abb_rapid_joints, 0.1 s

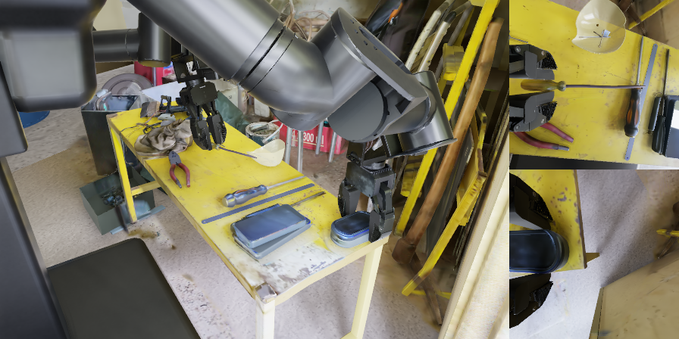R joints -49 -29 50 -52 -107 65 -53, 454 -253 8, 0 -1 -100, -11 -99 1, 62. L joints -5 42 -34 -123 -28 56 -69, 331 175 68, 9 -32 -94, -97 -22 -1, 19. Camera -86 -667 535, 47 72 -51, 84 -55 0
T_ROB_R: MoveAbsJ [-48.8,-29.2,50.2,-52.1,-107.4,65.0,-52.7], vmax, fine, tool0;
T_ROB_R: g_MoveTo 61.9;
T_ROB_L: MoveAbsJ [-5.4,42.3,-33.6,-122.7,-28.5,56.0,-69.2], vmax, fine, tool0;
T_ROB_L: g_MoveTo 18.7;

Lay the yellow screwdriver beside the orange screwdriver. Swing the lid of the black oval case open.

T_ROB_R: MoveAbsJ [-47.8,-28.5,48.7,-52.1,-109.6,62.6,-55.6], vmax, fine, tool0;
T_ROB_R: g_MoveTo 55.6;
T_ROB_L: MoveAbsJ [1.6,37.6,-28.8,-127.1,-28.0,62.2,-63.4], vmax, fine, tool0;
T_ROB_L: g_MoveTo 6.4;
